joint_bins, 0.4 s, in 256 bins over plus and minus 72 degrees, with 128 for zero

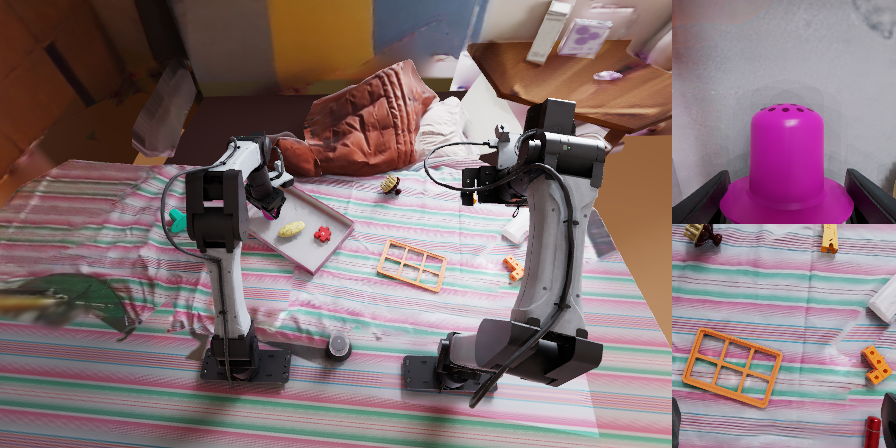R joints -13 76 98 -83 -7 -10, 276 -271 311, 48 1 -88, -1 -100 -1, 98. L joints 1 125 99 -64 0 35, 418 237 42, 0 -1 -100, -55 -83 1, 57. Camera -160 4 842, 56 4 -83, 4 -100 -2

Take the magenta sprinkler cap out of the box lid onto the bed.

128 128 128 128 128 128 255 128 124 132 121 128 129 104
